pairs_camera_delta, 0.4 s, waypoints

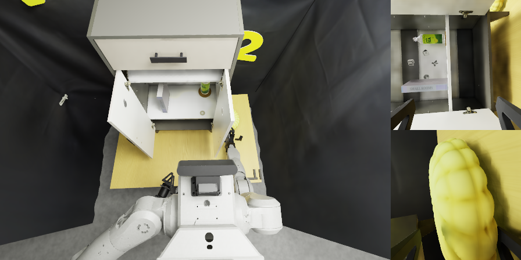R 292 -6 1650, 7 -79 60, -1 60 80, 77. L -152 299 1261, 41 -82 39, -3 42 91, 86. Camera 1607, -1 -33 -94

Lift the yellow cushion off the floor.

R: position x=-2 y=+0 z=+2 rotation rx=-0.6 ry=+0.0 rz=+0.0 grip=+13 | L: position x=+0 y=+0 z=+0 grip=+1
